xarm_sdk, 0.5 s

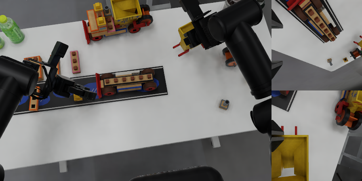R 600 -217 161, 32 10 -94, 35 -94 2, 4. L 455 156 167, -22 -78 -59, -56 -39 73, 61. Camera 140 51 1113, 30 -5 -95, -16 -99 0
right.set_servo_cartesian([600.2, -217.3, 161.3, 178.5, -19.7, 20.7])
right.set_gripper_position(32)
left.set_servo_cartesian([455.2, 155.8, 167.2, 128.6, -20.2, -31.5])
left.set_gripper_position(488)

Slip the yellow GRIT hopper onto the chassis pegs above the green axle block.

right.set_servo_cartesian([558.3, -174.1, 174.9, 179.9, -19.9, 16.9])
right.set_gripper_position(0)
left.set_servo_cartesian([474.1, 166.6, 148.6, 136.9, -23.3, -24.9])
left.set_gripper_position(447)
